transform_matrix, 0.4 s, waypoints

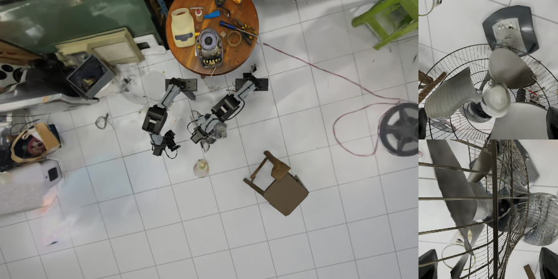R -295 92 -105, 0 9 -100, 31 -95 -9, 82. L -378 292 -117, -9 -41 -91, 85 45 -28, 98. Camera -254 -6 1320, -8 4 -100, 0 -100 -4
right matrix: 0.951 0.309 -0.004 -0.295 0.308 -0.947 0.093 0.092 0.026 -0.090 -0.996 -0.105; gripper: 0.082
left matrix: -0.526 0.846 -0.086 -0.378 0.793 0.452 -0.408 0.292 -0.307 -0.283 -0.909 -0.117; gripper: 0.098

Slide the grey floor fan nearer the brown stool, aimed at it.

right matrix: 0.887 0.460 -0.045 -0.317 0.462 -0.879 0.117 0.079 0.014 -0.124 -0.992 -0.097; gripper: 0.062
left matrix: -0.536 0.839 -0.095 -0.379 0.821 0.492 -0.291 0.323 -0.197 -0.234 -0.952 -0.118
